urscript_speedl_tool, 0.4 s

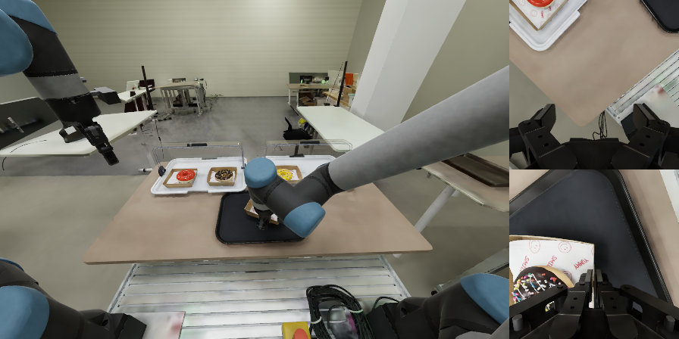R 45 495 374, 12 96 27, -38 29 -88, 4. L -402 227 380, 1 100 2, 76 1 -65, 85. Camera 551, 0 59 81, 100 1 0

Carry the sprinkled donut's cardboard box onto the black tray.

speedl(in_tool([-0.006, 0.011, 0.016, 0.00, 0.00, 0.00]), a=5) # right
rq_move(244) # right
speedl(in_tool([0.000, 0.000, 0.000, 0.00, 0.00, 0.00]), a=5) # left
rq_move(0) # left
